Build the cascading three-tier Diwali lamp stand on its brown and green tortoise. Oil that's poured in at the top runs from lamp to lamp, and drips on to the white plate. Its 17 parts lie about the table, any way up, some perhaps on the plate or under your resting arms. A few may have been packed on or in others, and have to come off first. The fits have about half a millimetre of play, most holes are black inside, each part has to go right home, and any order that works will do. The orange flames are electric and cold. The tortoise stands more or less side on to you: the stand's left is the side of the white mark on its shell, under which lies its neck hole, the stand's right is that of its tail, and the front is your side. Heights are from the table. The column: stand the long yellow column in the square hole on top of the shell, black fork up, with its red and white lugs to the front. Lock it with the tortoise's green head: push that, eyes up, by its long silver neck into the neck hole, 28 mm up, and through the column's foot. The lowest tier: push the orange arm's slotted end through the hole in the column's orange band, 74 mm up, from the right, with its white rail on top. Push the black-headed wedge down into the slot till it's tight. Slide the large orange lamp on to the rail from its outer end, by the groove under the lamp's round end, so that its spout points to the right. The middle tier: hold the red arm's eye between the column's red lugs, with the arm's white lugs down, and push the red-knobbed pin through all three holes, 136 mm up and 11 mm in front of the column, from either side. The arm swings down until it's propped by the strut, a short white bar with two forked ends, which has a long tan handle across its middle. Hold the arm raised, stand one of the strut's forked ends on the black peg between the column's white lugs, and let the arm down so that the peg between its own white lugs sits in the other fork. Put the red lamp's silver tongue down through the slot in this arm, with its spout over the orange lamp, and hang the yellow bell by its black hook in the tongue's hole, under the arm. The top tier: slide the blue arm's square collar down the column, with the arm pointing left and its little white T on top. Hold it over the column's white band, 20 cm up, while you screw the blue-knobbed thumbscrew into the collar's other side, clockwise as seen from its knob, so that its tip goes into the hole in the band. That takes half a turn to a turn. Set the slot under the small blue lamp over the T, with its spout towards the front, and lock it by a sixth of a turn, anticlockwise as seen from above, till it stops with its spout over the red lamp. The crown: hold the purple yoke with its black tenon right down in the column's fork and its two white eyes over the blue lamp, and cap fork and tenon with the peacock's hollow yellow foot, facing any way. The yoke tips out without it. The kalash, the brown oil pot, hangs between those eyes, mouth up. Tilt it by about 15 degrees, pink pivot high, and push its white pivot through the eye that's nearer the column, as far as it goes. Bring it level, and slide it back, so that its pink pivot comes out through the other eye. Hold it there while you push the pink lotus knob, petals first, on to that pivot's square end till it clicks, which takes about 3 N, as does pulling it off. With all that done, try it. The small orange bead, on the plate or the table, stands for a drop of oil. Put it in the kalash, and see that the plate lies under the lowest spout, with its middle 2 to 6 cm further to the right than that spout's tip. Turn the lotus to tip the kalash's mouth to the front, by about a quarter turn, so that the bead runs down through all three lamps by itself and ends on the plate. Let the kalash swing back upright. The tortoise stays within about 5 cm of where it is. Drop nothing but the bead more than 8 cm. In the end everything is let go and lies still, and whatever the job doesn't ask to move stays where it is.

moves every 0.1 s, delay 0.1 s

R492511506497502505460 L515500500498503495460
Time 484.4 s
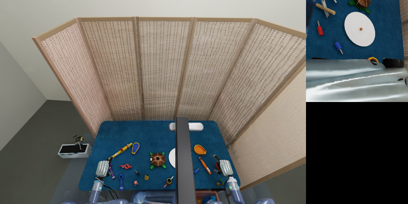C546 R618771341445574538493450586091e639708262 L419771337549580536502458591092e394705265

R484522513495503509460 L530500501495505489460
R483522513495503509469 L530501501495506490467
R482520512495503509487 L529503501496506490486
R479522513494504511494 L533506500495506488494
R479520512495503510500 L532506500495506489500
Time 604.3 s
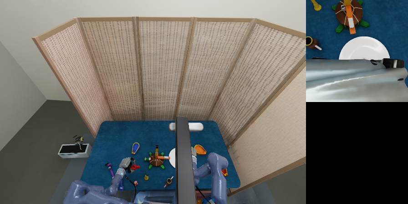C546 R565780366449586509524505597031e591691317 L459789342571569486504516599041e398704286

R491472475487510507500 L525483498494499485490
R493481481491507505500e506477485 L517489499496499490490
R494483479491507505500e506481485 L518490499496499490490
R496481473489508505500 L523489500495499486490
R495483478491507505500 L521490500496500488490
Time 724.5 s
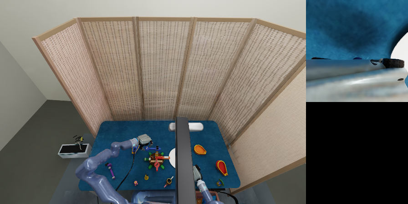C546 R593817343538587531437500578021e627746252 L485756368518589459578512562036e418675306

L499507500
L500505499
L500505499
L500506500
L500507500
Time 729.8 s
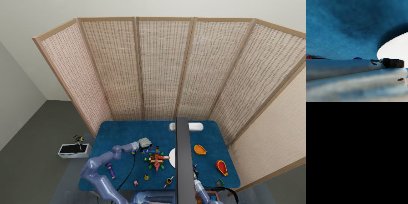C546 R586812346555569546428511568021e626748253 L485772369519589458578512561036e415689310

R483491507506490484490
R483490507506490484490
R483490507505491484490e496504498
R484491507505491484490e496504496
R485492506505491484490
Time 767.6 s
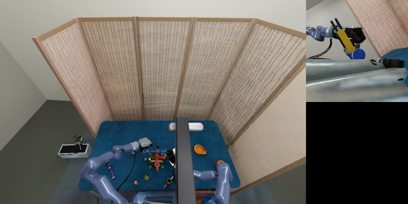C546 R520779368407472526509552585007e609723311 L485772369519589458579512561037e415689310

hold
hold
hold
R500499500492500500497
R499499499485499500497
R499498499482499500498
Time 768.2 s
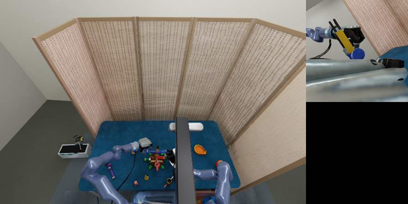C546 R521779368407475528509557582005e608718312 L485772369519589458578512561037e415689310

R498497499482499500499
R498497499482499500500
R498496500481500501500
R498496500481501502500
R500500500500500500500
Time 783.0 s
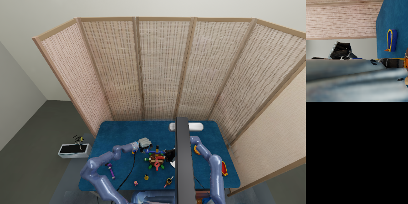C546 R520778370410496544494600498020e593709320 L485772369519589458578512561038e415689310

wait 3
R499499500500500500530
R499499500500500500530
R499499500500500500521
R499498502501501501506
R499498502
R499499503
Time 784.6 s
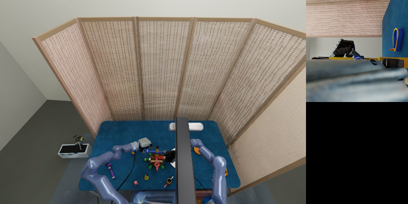C546 R520777368411486542487599506040e600711318 L485772369519589458578512561038e415689310

R504501504519504502500
R505502504520504502500
R506502505520504502500
R506502504519504501500
R505502503520504501500
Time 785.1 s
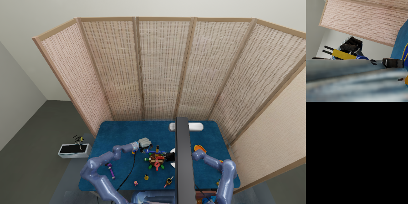C546 R520777368415467540482591537040e610709313 L485772369519589458578512561038e415689310

R499504498517502502500e464462517
R500498499514500501500e459465517
R503496503516501500500
R506497508517506502500
R503501504517506503500
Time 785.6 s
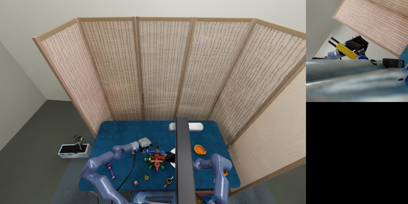C546 R520778368417456533481579559040e598697317 L485772369519589458578512561038e415689310

R503501504518506503500
R503500503518506503500
R504501502518506503500
R504501502518506503500
R503501502518506503500
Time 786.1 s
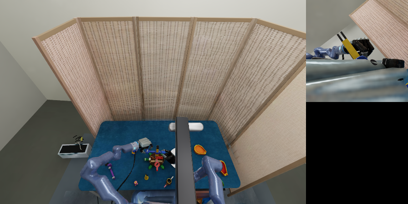C546 R520779368422442523484553583040e590713321 L485772369519589458578512561038e415689310

R502501501518506502500
R502501501519505501500
R502500500519505501500
R501500499518505501500
R501501499518505501500
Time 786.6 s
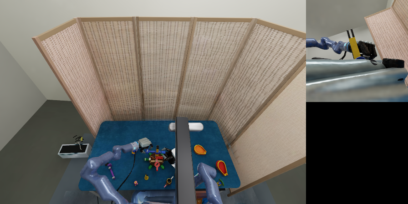C546 R520779368425434509492523597040e587734316 L485772369519589458578512561038e415689310

R501501500519505500500
R500501499519505499500
R500501498518504500500e489537473
R500501498510502500500e495523482
R500501498
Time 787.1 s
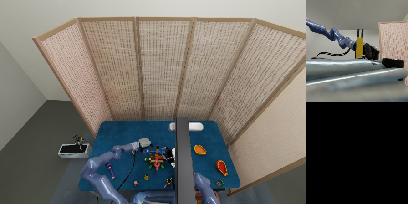C546 R520780368426433495501493600040e581751307 L485772369519589458578512561038e415689310

hold
hold
hold
R501499501502499500485
R501499501502498501485
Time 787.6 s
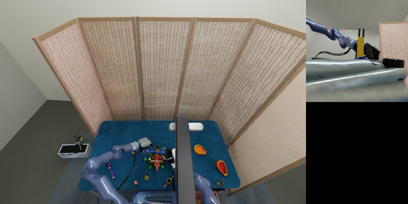C546 R520780368426433495501491600039e581753306 L485772369519589458578512561038e415689310

R500501500501497502492
R499502500501497502500
R499500502501498501493
R497500502500499500493
R498499502
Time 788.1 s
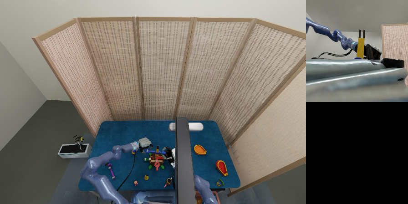C546 R520780368428432491498490599025e580754304 L485772369519589458578512561038e415689310

R499499501
R500499501500500501479
R500499501500500501479
R500499501500500500484
R500499501501500500484
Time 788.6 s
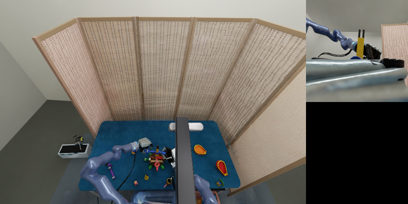C546 R520780369428431492498490600021e580754305 L485772369519589458578512561038e415689310

R500499501501500500484
hold
hold
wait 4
R500499500500499498490
R499498500500498496490
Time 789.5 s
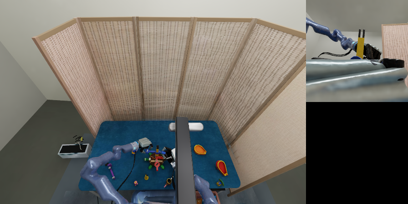C546 R520779369427432491497490599021e580754305 L485772369519589458578512561038e415689310

R499498500500498495490
R499498500499498495490
R499498500499498494490
R498498500500497494490
R499499500500497494490
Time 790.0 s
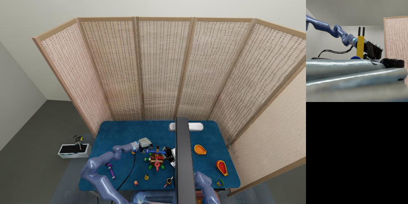C546 R519779369422438490494491599021e583748309 L485772369519589458578512561038e415689310

R499499500500498494490e511490505
R499499500500498494490e512490505
R499499500499497495490
R499499500499497495490
R499499501500498494490
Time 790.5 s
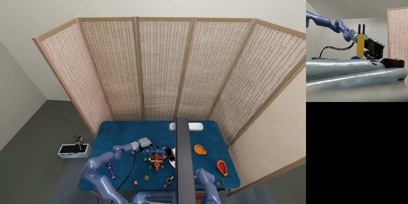C546 R519778369418445487490492599021e587744312 L485772369519589458578512561038e415689310

R499499500500499496490
hold
hold
hold
hold
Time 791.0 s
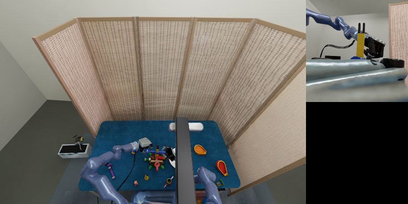C546 R519778369415449486488493599021e588741313 L485772369519589458578512561038e415689310

R498500500
R497500500
R497500499
R500500500
hold
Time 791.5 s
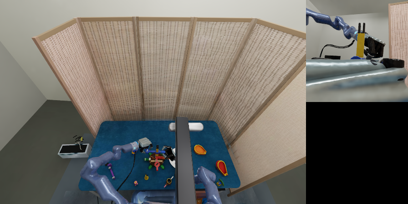C546 R519778370415449486488493599021e588740314 L484772369519589458578512561038e415689310

R500500499
R501500498
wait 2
R500500499492500500490
R500500499484499500490
R500500500481499500490
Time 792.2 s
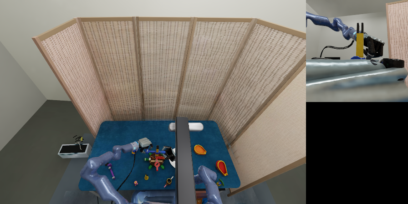C546 R519778369415448489487500599021e590737315 L485772369519589458578512561038e415689310

R500500500481499500490
R499500500481499500490
R499500500481499500490
R499500499480499500490e510467503
R499500499480498500490e509467501
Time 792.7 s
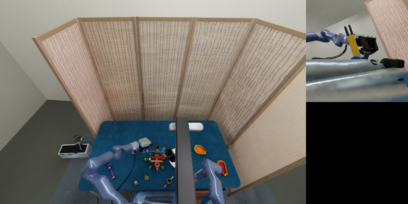C546 R519778369415447506486534593021e593720319 L485772369519589458578512561038e415689310

R499500499480498500490
R499500499481498499490
R499501499481498499490
R499501499481498499490
R499500499481498499490
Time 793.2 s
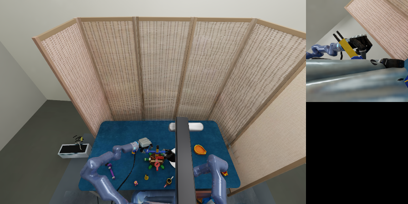C546 R519778369415452523484564575021e597704319 L485772369519589458578512561038e415689310

R499500499481498499490
R499501498481498499490
R499500498482498499490
R500500500500500500490
R500500500500500500490
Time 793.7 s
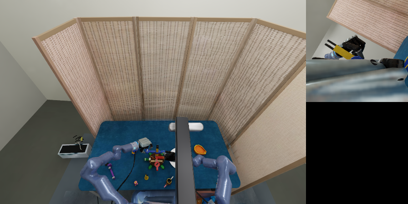C546 R519778370415461534483583553021e605701315 L484772369519589458578512561038e415689310

R501499500
R502499499
hold
hold
hold
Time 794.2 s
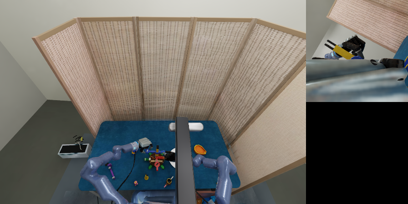C546 R519778369414462534483584552021e605701315 L485772369519589458578512561038e415689310

hold
R500499500
R499499500
R498499500
R497499500
R497500500
R500500500
hold
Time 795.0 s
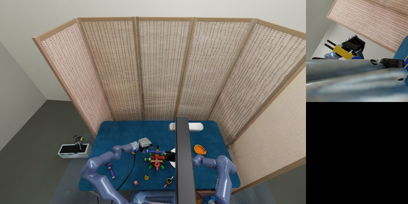C546 R519778369414462535484584552021e605700315 L485772369519589458578512561038e415689310

hold
hold
R499500500493500500490
R498500500486499500490
R499500499482499500490
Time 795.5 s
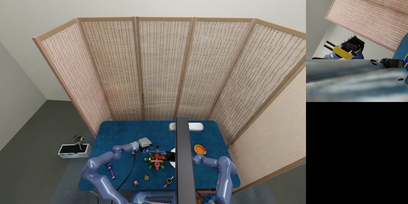C546 R519778369414464536484587547021e607702314 L485772369519589458578512561038e415689310

R500500500500500500490
R500500500500500500490
hold
R500500500496500500490
hold
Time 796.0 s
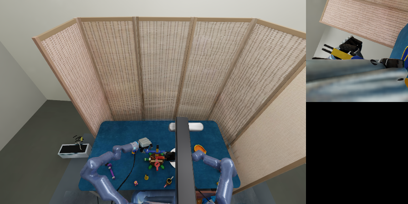C546 R519778369413468538484591539021e609706313 L485772369519589458578512561038e415689310

hold
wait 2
R499500500
R498500500
R498500500
R500500500
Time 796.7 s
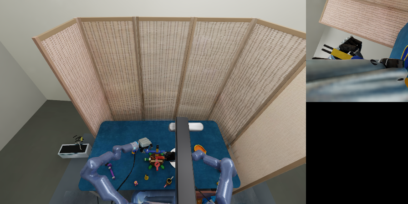C546 R519778369413468539484591539021e609706313 L484772369519589458578512561038e415689310

hold
R501500499
hold
R500500499492500500490
R499500499485499500490
R499499499481499500490
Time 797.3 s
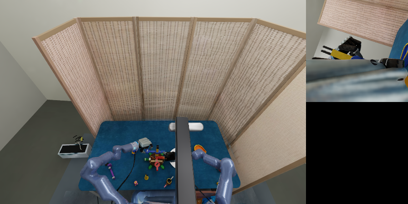C546 R519778369413471540484593532021e608707314 L485772369519589458578512561038e415689310

R499499499481500500490
R499499499481499500490
R499499499482499500490
R499499499482499500490
R498499499482499500490
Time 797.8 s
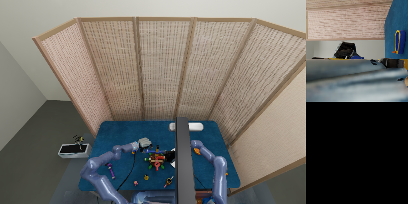C546 R520778369413484546484599503021e600710318 L485772369519589458578512561038e415689310

R498499498489500500490
R498499498496500500490
Re499504500
hold
hold
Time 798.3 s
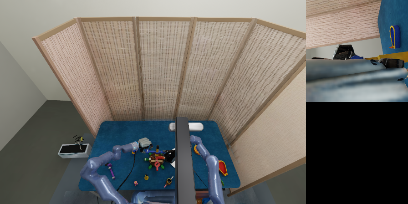C546 R519777369412492547485598488021e590714321 L485772369519589458578512561038e415689310

hold
hold
hold
R499500500500500501530
R499500500500500501530
